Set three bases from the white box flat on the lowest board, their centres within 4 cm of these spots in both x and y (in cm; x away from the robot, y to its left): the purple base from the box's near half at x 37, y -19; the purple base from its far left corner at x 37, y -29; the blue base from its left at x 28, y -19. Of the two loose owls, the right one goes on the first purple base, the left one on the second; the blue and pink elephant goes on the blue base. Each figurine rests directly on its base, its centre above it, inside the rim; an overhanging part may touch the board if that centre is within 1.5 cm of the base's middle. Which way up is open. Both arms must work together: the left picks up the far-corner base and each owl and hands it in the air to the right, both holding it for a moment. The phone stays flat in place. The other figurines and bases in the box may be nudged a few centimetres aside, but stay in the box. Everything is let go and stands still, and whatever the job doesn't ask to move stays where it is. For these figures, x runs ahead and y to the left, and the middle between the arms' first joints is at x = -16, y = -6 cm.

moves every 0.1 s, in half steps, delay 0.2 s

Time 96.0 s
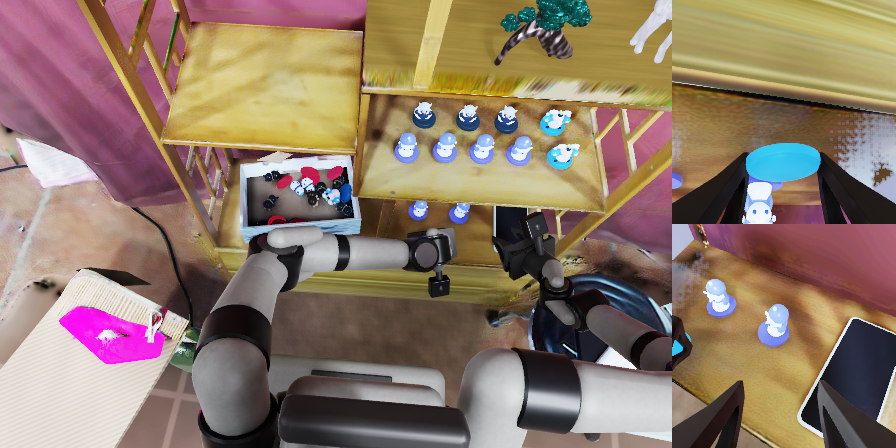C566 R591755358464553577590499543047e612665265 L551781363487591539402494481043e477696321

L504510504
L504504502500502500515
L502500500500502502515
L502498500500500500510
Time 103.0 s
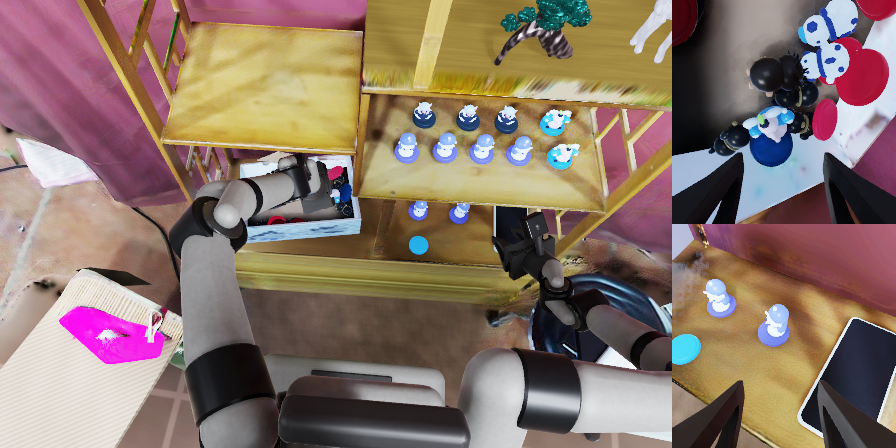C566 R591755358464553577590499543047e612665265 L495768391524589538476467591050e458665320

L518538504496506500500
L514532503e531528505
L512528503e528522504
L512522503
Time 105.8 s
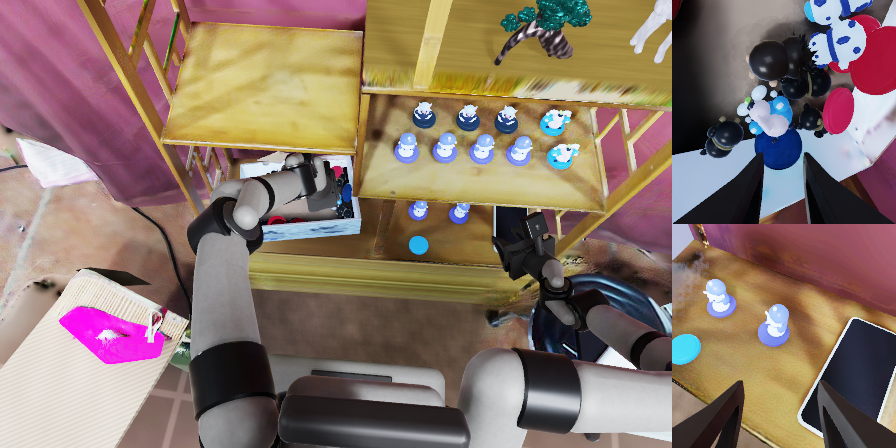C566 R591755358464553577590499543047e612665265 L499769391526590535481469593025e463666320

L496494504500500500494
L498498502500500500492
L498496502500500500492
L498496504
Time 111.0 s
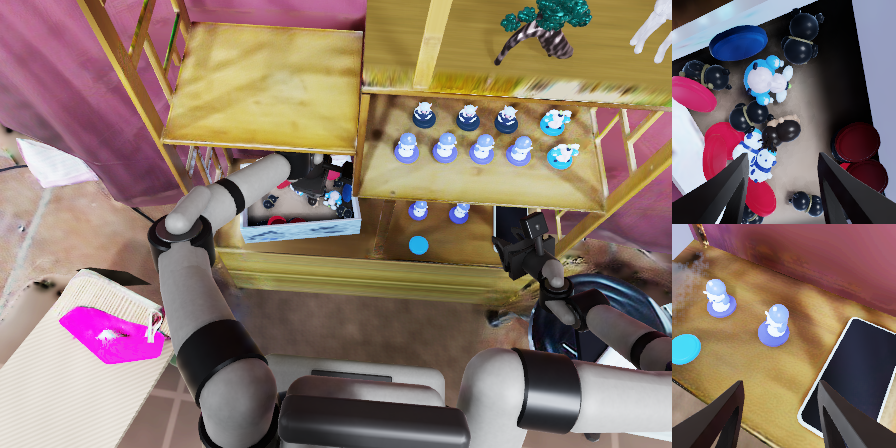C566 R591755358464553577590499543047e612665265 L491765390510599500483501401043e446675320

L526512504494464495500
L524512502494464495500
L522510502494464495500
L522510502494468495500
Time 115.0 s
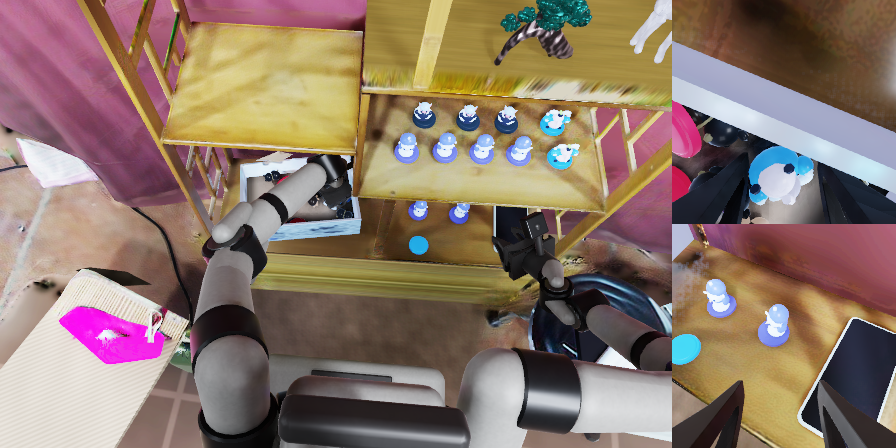C566 R591755358464553577590499543047e612665265 L503782392518598506549496413043e461693323

hold
L500500504
L498500504
hold
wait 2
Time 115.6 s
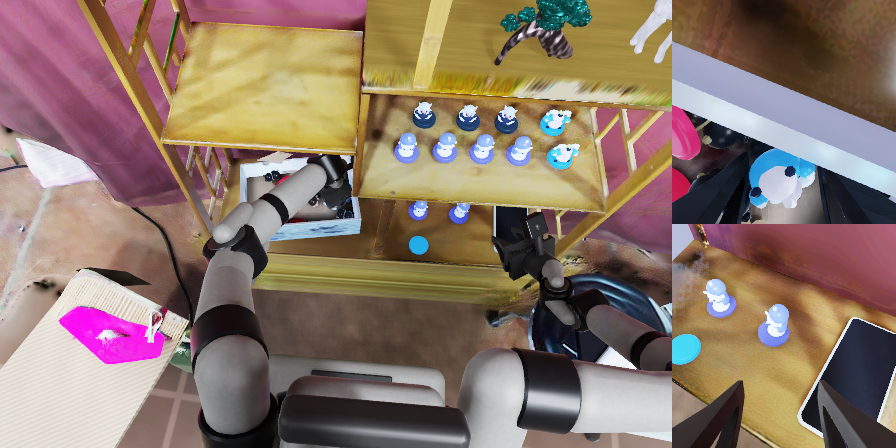C566 R591755358464553577590499543047e612665265 L503782393518598506549496413043e461693323

hold
L500500500500500500495
L500500500500500500495
L500500500500500500492
L500500500500500500492
L500500500500500500495
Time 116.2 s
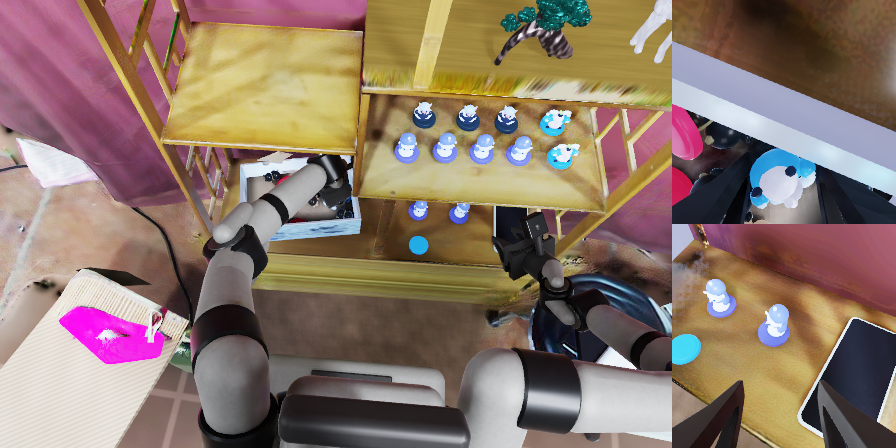C566 R591755358464553577590499543047e612665265 L503782393518598506549497413040e461693323

L500500500500500500495
L498488500500500500506
L496476498
L492458495
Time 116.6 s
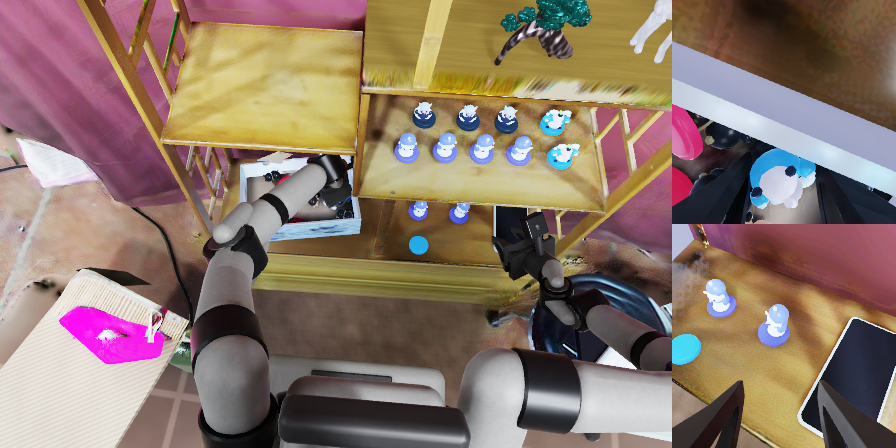C566 R591755358464553577590499543047e612665265 L503782393518598506548497413039e460693323

L484444497
L480442502
L480452498
L486474495
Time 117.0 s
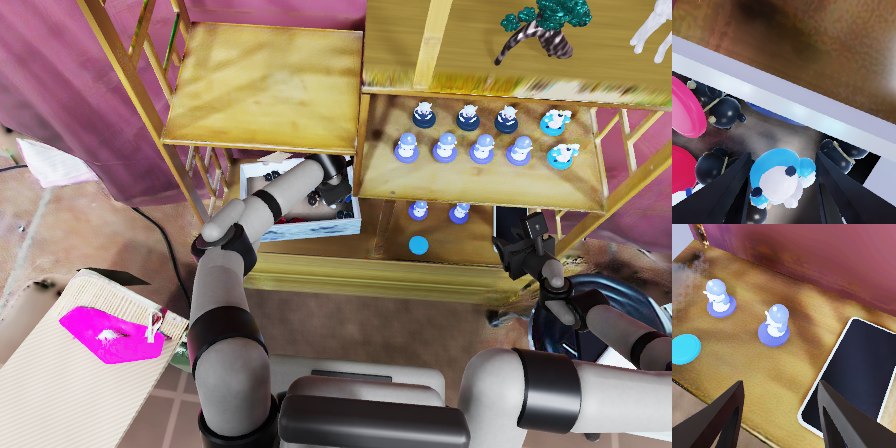C566 R591755358464553577590499543047e612665265 L502773391518598506548496412040e456690323

L492490497
L498498496
hold
hold
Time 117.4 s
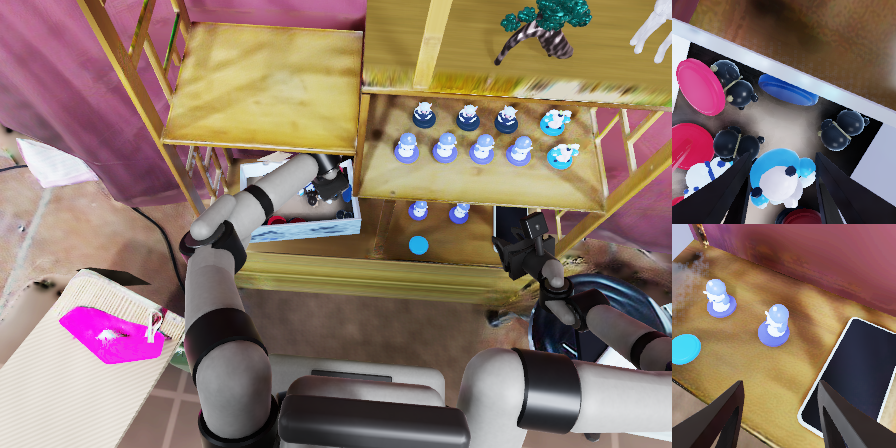C566 R591755358464553577590499543047e612665265 L500771391518598506548497413040e454688322

hold
hold
hold
hold
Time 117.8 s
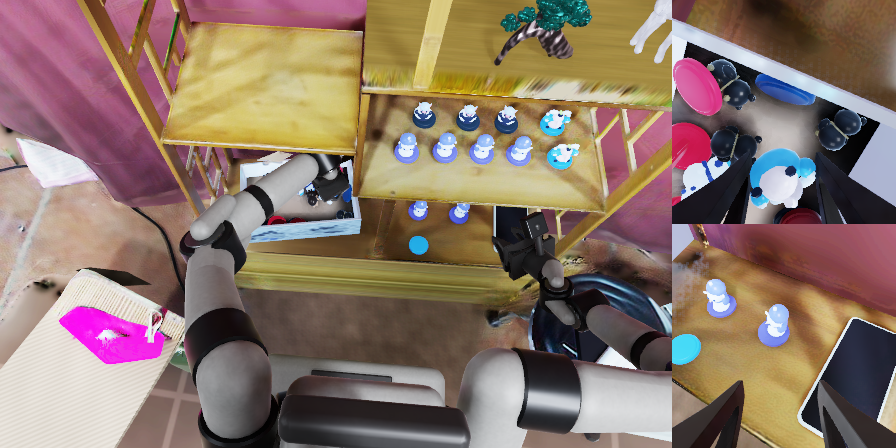C566 R591755358464553577590499543047e612665265 L500771391518598506548496413040e453687322

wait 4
L492494497500502500500
L486488495500506502500
L467474489500510504500
L456462482498516504500
L452454476498518504500
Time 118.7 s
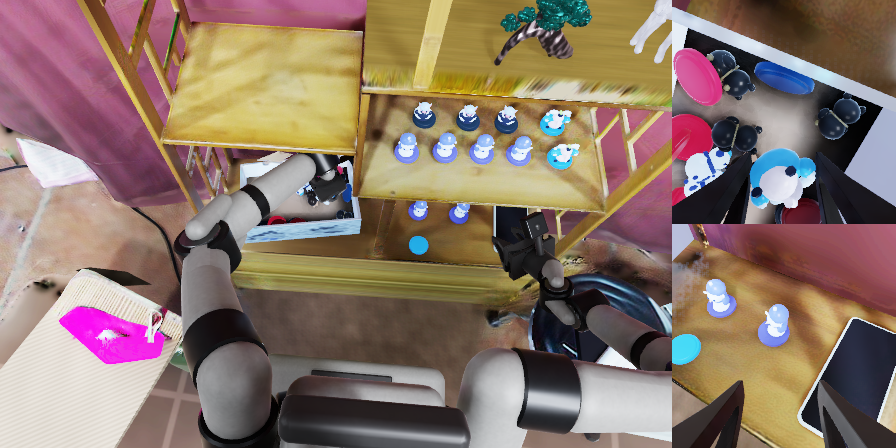C566 R591755358464553577590499543047e612665265 L497769389516599505545497411040e450684321

L447454472499518506500
L464468455497520508500
L477480442495520510500
L490490431493518511500
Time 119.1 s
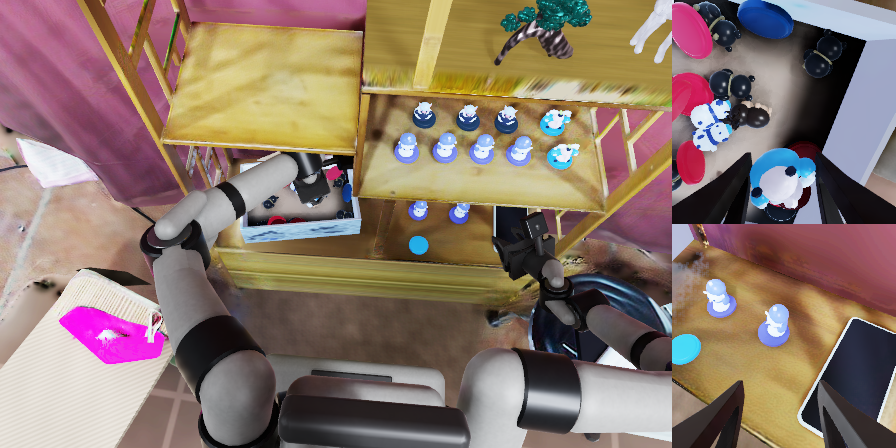C566 R591755358464553577590499543047e612665265 L488761382511599502533498406040e441676318

L496494428493518513500
L496498450495512510500
L496498452495512510500
L495496440493514513500
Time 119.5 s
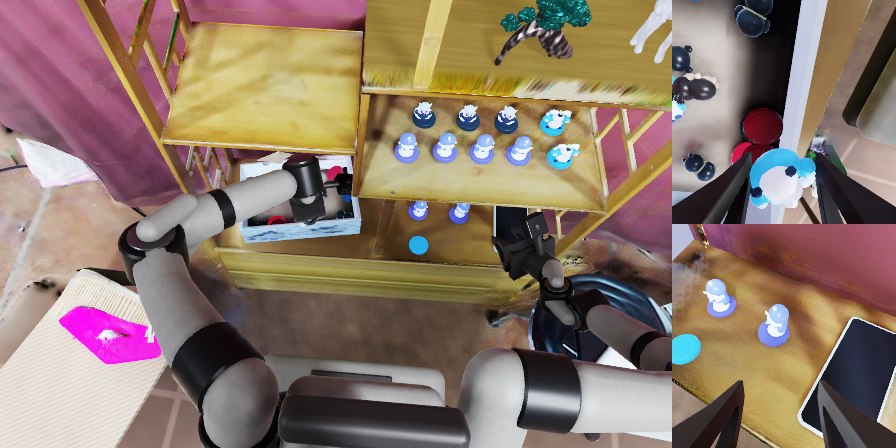C566 R591755358464553577590499543047e612665265 L487760368503600496521495402040e437670315

L499498440493516511500
L499496444495514510500
L495496440495516512500
L499498438495518512500
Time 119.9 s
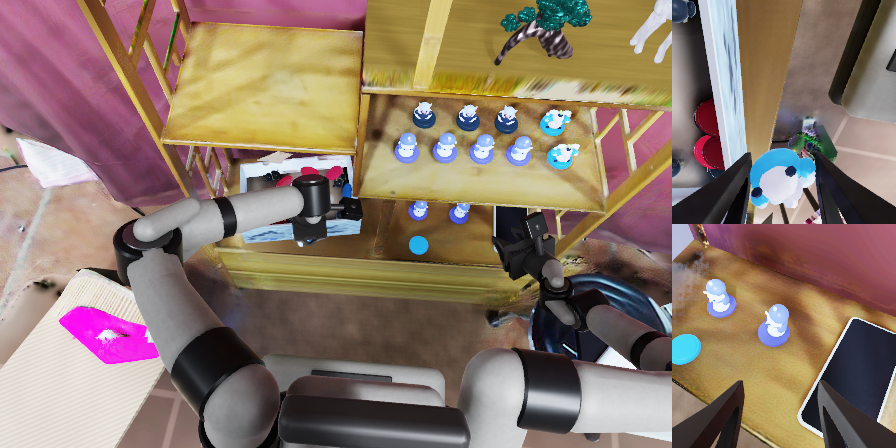C566 R591755358464553577590499543047e612665265 L486760356494599491512492401040e437667314

L503498440495518512500
L509498437495520512500
L513500443495520510500
L539504459496524504500
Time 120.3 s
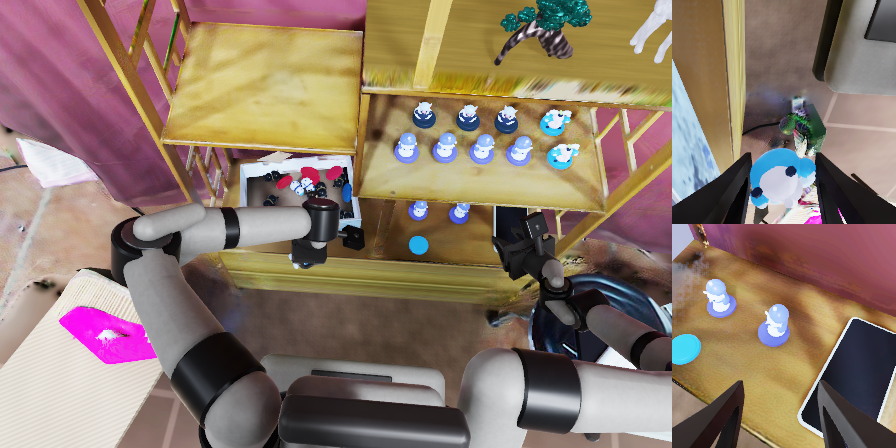C566 R591755358464553577590499543047e612665265 L485760342483598488501488401040e438664313

L558508471498528500500
L554508479498524498500
L559510485498524496500
L568512492500526496500
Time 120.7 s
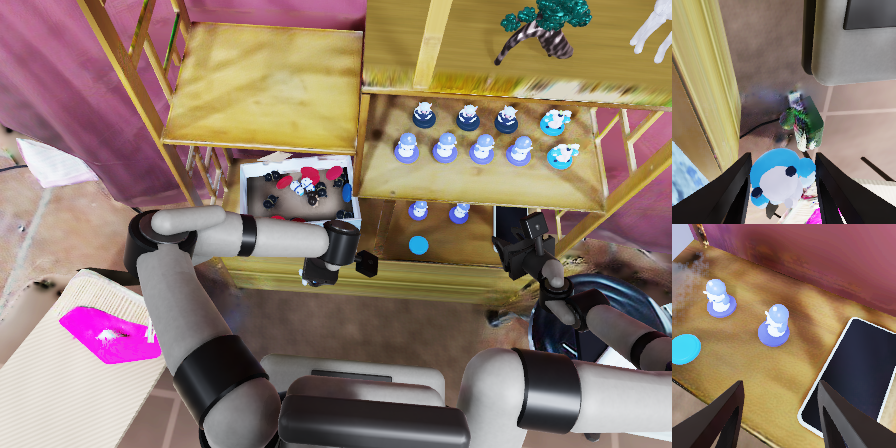C566 R591755358464553577590499543047e612665265 L495762334479597488483485403040e444664316

L570514492499526494500
L568514494499524494500
L568516494498526496500
L566514494498524496500
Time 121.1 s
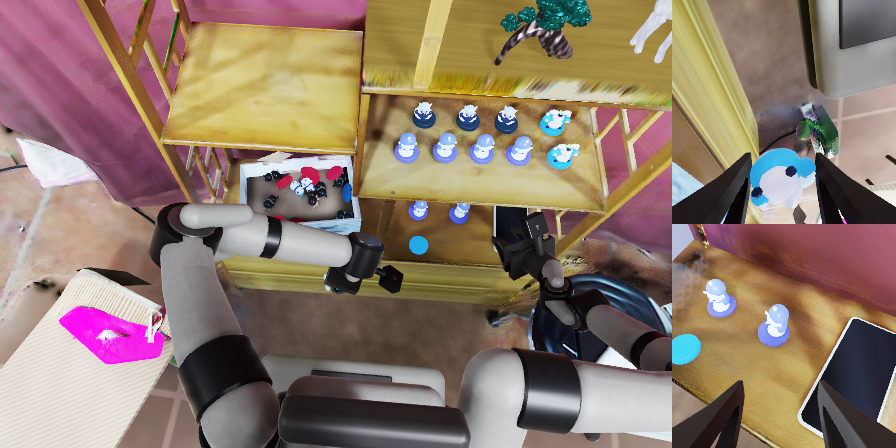C566 R591755358464553577590499543047e612665265 L507764332481598492467486407040e452666319

L569514490499526494500e541522513
L572518492499526494500e543524510
L565518488498524494500
L567516490498524496500
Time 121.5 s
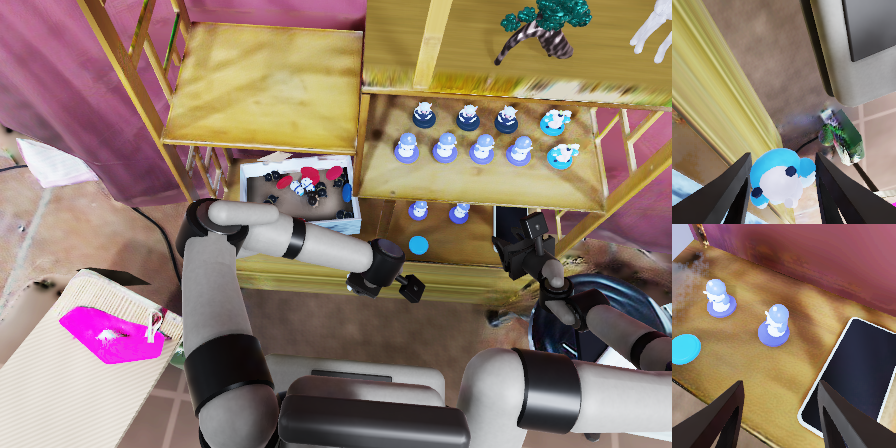C566 R591755358464553577590499543047e612665265 L519766332483598495452487413040e460668321

L570516494498526496500
L566514492498524494500
L562516503502524498500
L562518517506524499500
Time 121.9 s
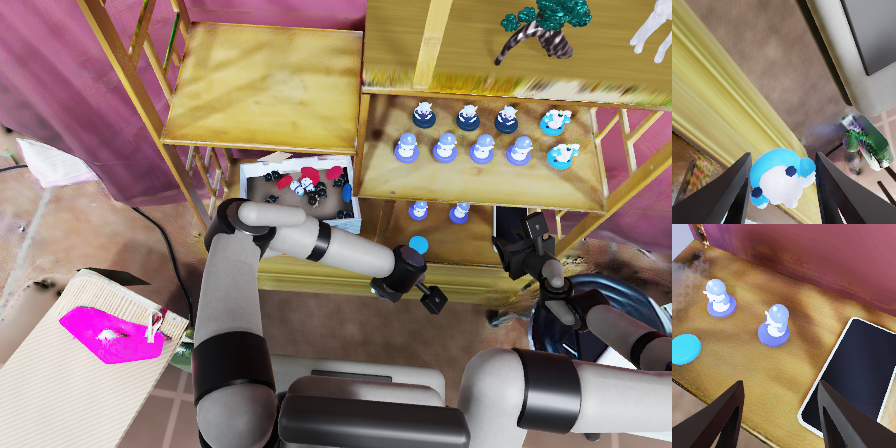C566 R591755358464553577590499543047e612665265 L532768330486599496438488422040e469671322

L559514535512522503500
L548512544516518505500
L539512553518514504500
L538512551516514505500
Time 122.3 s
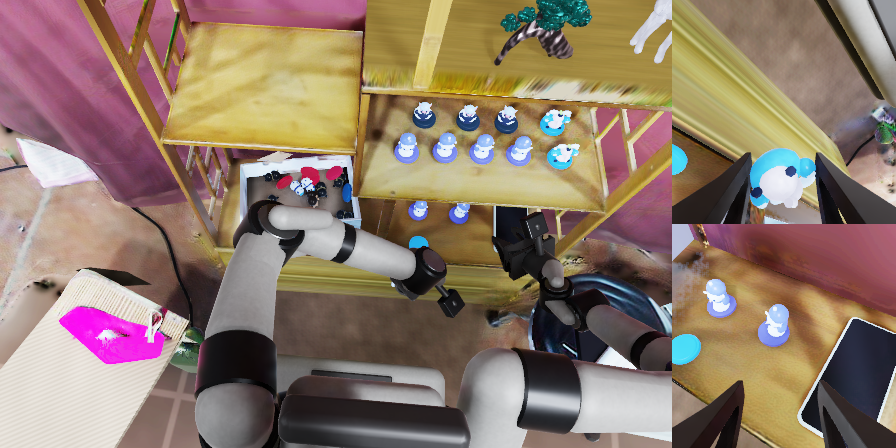C566 R591755358464553577590499543047e612665265 L541771337483598507428493431040e479672322

L536512545515514507500
L531508537512512505500
L526506526508510503500e522516494
L520506520506506503500
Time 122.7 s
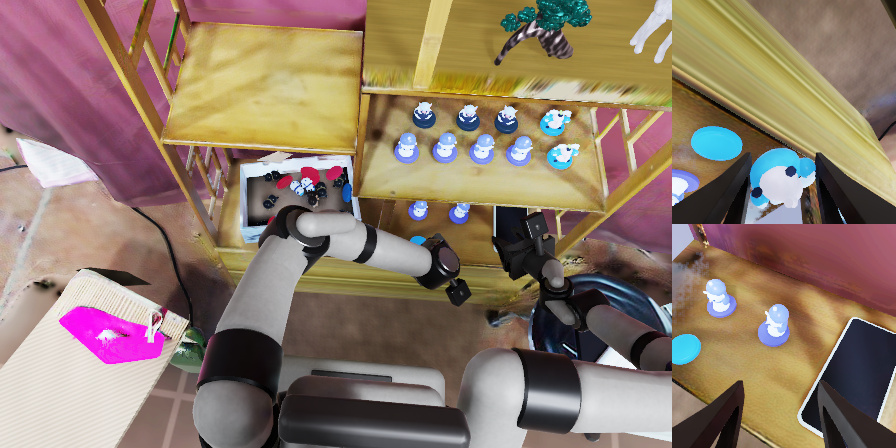C566 R591755358464553577590499543047e612665265 L547773348481596519423498436040e487674321

L515508517504504502500
L517504517504506502500
L513504513504506502500
L509504511504504502500
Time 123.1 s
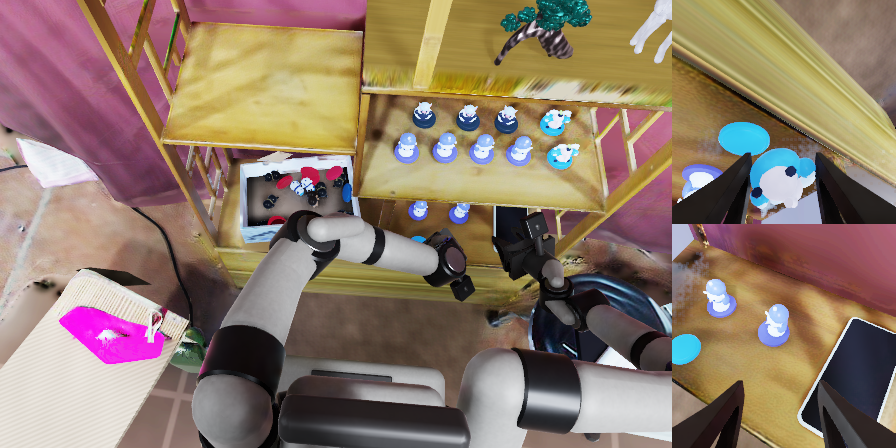C566 R591755358464553577590499543047e612665265 L550774352480595524421499439040e490676320

L509504507
L509504507502504502500
L509504509
L511504509504504502500
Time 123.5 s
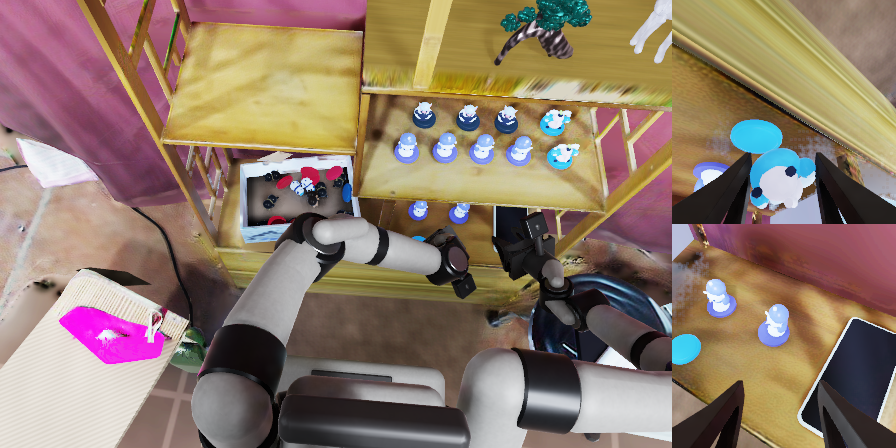C566 R591755358464553577590499543047e612665265 L551775354480594527419500441040e492677319

L509502507
L506502501
hold
hold
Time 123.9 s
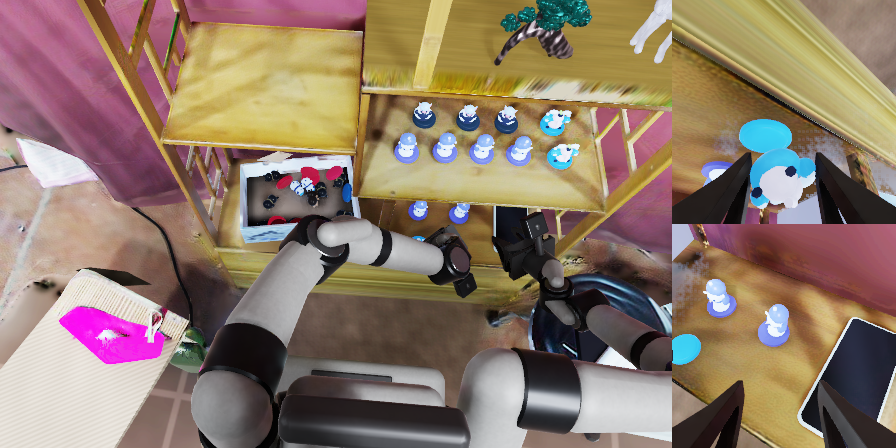C566 R591755358464553577590499543047e612665265 L552775355480594529419500442040e493677319

hold
hold
hold
hold
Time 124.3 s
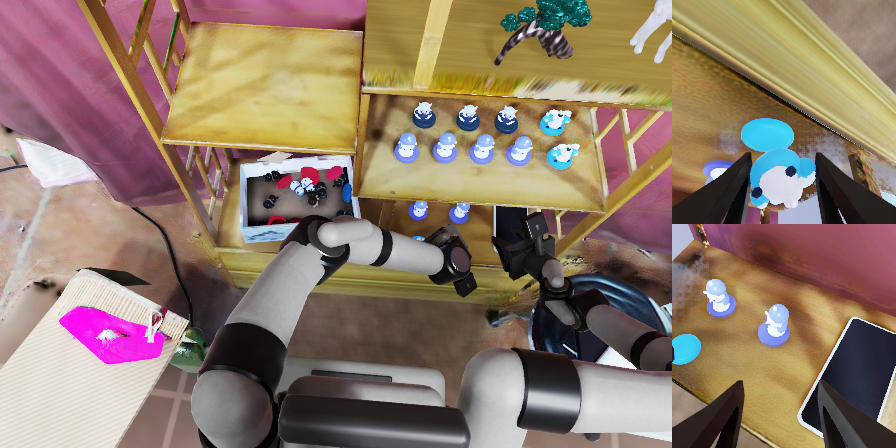C566 R591755358464553577590499543047e612665265 L552775355480594529419500442040e493678319

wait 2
L501506506
L501512512
L500518518
L502522522
L501522516
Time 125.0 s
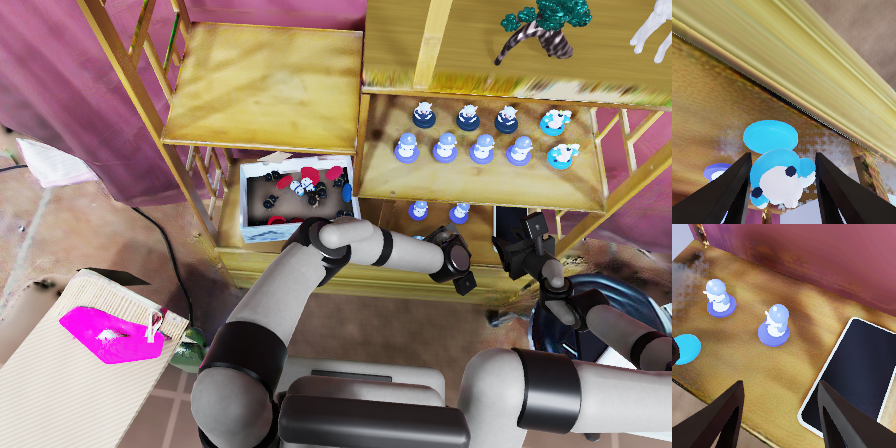C566 R591755358464553577590499543047e612665265 L552777357479593529419500442040e494679319

L503518508
L506512501
L504508502
L502504502500500500515
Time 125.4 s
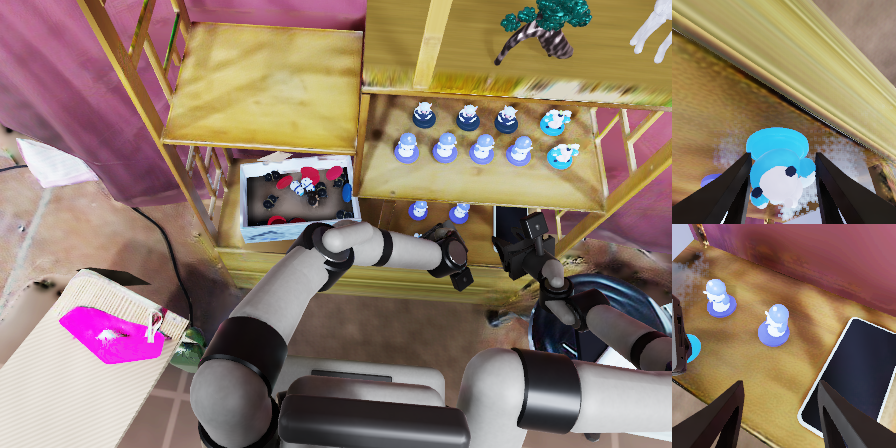C566 R591755358464553577590499543047e612665265 L552781360479594528419500441040e495682318

L500502502500500500515
L500500500500502500510
L502500500
hold
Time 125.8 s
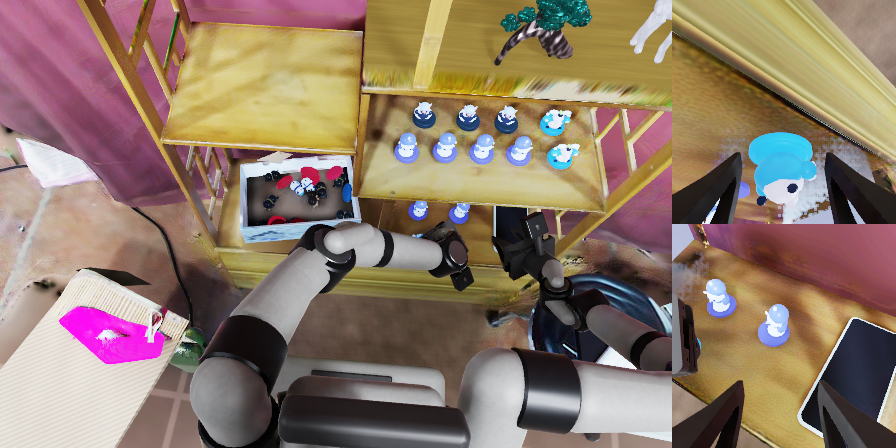C566 R591755358464553577590499543047e612665265 L553781360479594528419499442053e495683318

hold
L500494500
L502486498
L505470492
L507456487
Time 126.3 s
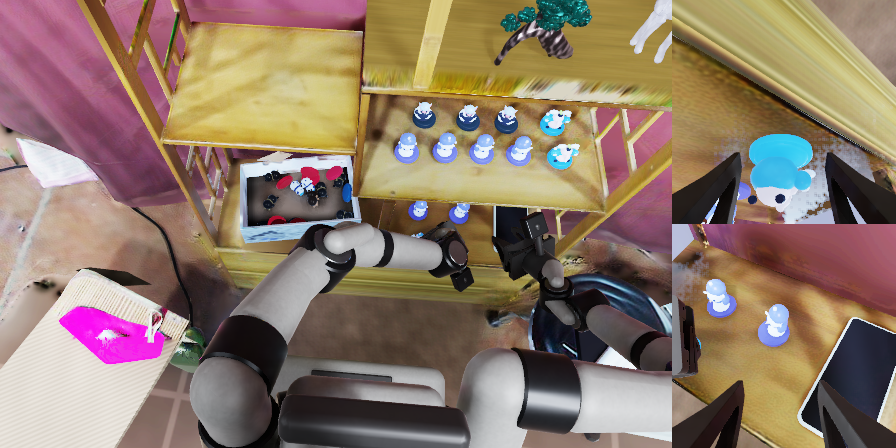C566 R591755358464553577590499543047e612665265 L553781359480594528418500443053e495682318

L503446488
L501444486
L501442484
L500440482
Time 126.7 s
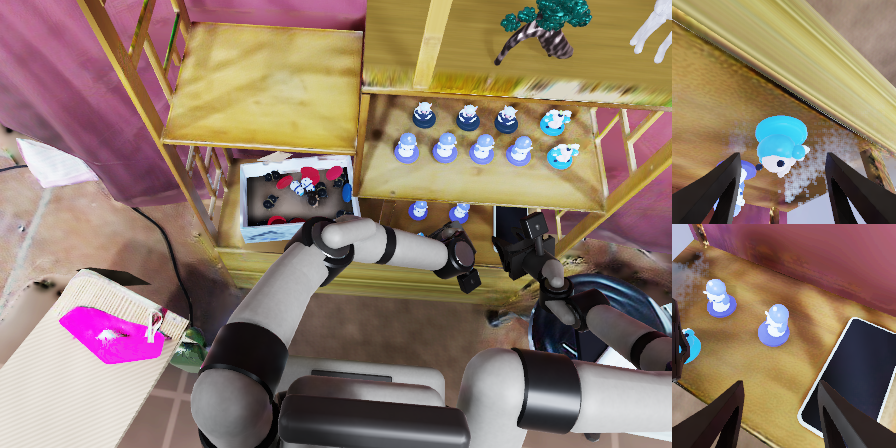C566 R591755358464553577590499543047e612665265 L555771356480594528418499443053e494675319

L500438478
L498438478
L497452486e484474503
L497466492e486486503
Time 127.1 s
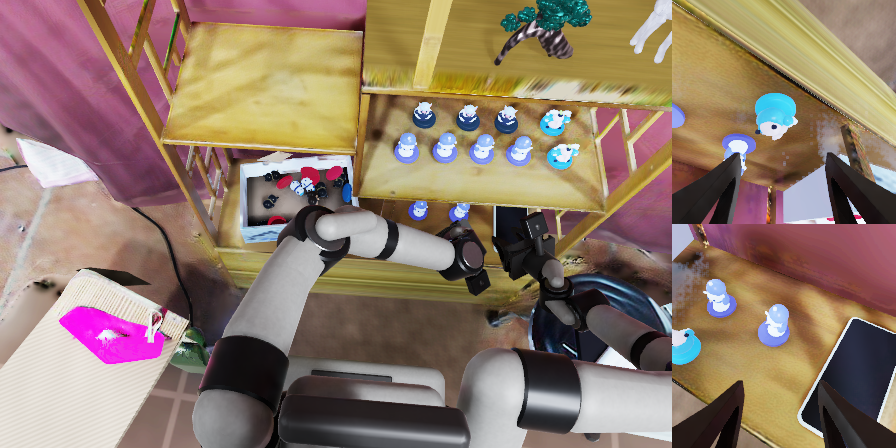C566 R591755358464553577590499543047e612665265 L556760351480594528418499443053e492668319

L496484498
L496496496
hold
hold
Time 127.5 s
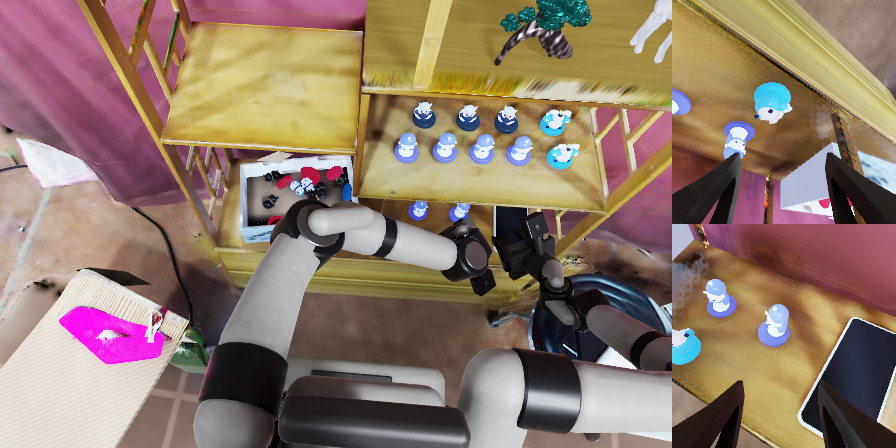C566 R591755358464553577590499543047e612665265 L556756350480594528418499443053e491665319

hold
hold
hold
hold
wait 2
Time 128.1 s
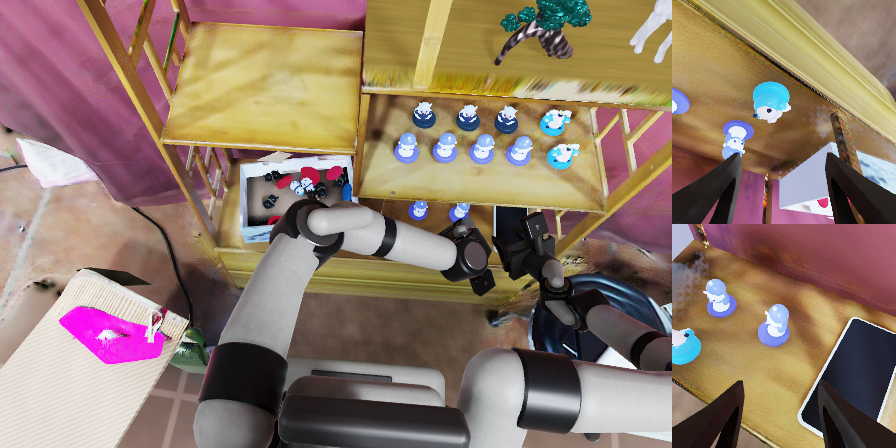C566 R591755358464553577590499543047e612665265 L555756350480594528418499442053e491665319

hold
hold
hold
hold
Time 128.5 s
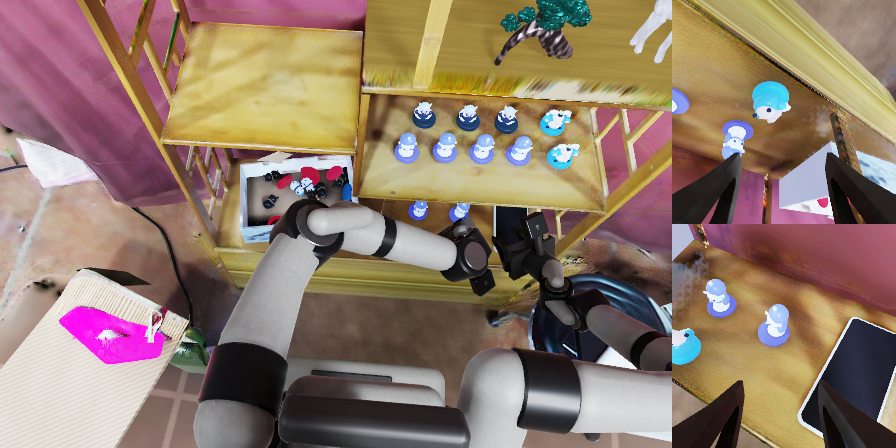C566 R591755358464553577590499543047e612665265 L555755350480594528418499442053e491665319

done
